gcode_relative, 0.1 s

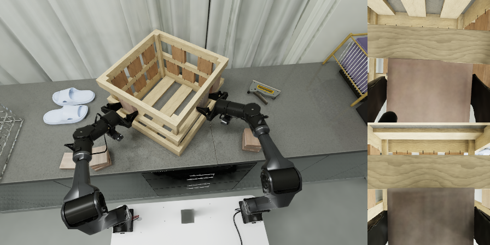R 405 -106 205, 57 75 -35, -80 61 0, 77. L 403 219 202, 74 -58 -33, 62 79 0, 77. Camera -88 1 882, 51 -2 -86, -7 -100 -2

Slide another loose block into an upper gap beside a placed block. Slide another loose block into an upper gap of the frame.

T1 G91 G1 X1.2 Y-0.1 Z-4.3 A-0.4 B0.4 C0.0 S89.8
T2 G91 G1 X1.2 Y1.5 Z-3.1 A0.0 B0.4 C0.3 S89.8
